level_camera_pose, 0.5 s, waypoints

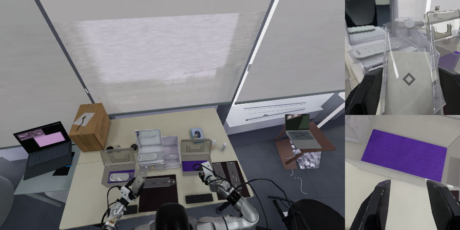R 180 943 351, -19 73 65, 96 -1 30, 37. L -191 892 281, 51 5 86, 86 -2 -51, 55. Camera 1071, 0 76 65, 100 0 0
R545736338481573565596499530037 L452723320551505586586498449055

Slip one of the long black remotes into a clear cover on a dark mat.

R562736351497576564600500505036 L450722322528498596596499472039
